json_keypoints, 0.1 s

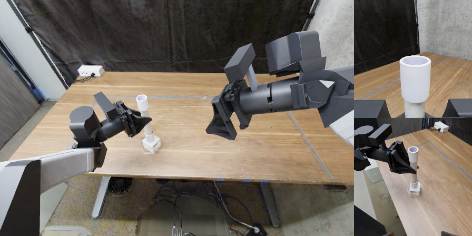R 319 -64 291, 40 73 -56, 88 -47 1, 74. L 434 149 177, 66 -75 1, -75 -66 0, 23. Camera 28 26 604, 69 2 -72, 3 -100 -1
{"right": {"points": [270.8, -151.7, 358.1, 277.3, -42.1, 290.7, 359.9, -86.7, 291.5]}, "left": {"points": [354.5, 239.0, 175.1, 417.6, 134.7, 176.6, 450.0, 163.2, 176.7]}}

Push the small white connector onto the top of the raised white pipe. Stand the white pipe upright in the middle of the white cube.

{"right": {"points": [270.8, -151.6, 358.0, 277.4, -42.1, 290.5, 359.8, -86.6, 291.3]}, "left": {"points": [353.6, 237.8, 166.7, 425.4, 141.1, 167.8, 440.4, 154.3, 167.7]}}
